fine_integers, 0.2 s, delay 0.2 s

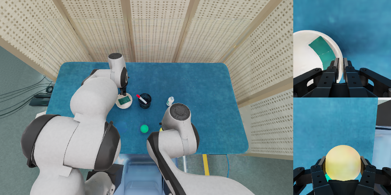R 341 -95 153, -10 -1 -100, -99 -12 10, 53. L 584 206 57, -21 -3 -98, 97 9 -21, 7. Camera 249 7 894, 36 4 -93, 13 -99 1
34095,-9540,15268,22980,-20335,-1032,5335,58398,20598,5706,-20200,-22155,2490,741

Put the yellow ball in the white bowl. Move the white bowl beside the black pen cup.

34110,-9726,15380,22976,-20361,-1083,1355,58101,20843,5899,-19928,-22567,1945,19
